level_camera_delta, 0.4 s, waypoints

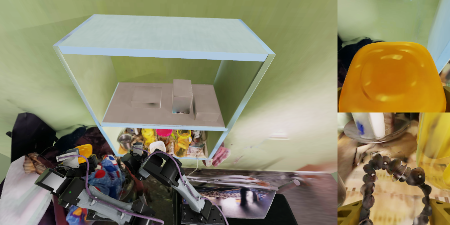R -169 875 454, -6 39 92, 100 0 7, 54. L -396 659 289, -25 42 87, 96 -1 27, 88. Camera 886, 2 74 67, 100 -3 0

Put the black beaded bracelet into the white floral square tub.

R512446457496488500485 L500500500500500500478
